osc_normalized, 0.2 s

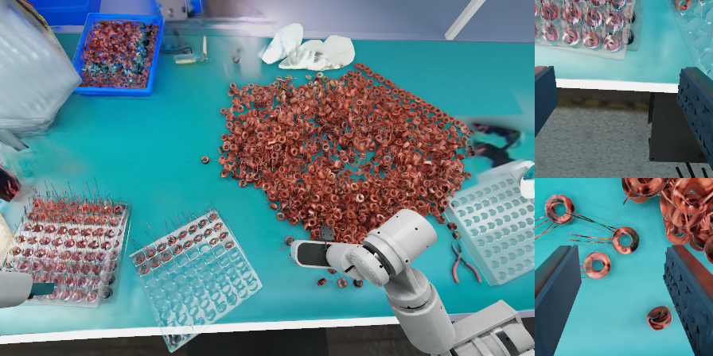R 479 -152 119, 18 -3 -98, -12 -99 0, 41. L 421 415 284, 0 1 -100, 2 -100 -1, 61. Camera 416 17 792, 37 -7 -93, -6 -100 5

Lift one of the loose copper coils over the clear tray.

[0.001, -0.010, -0.045, -0.002, -0.001, -0.216, 0.17, 0.000, 0.000, 0.000, 0.000, 0.000, 0.000, -0.28]
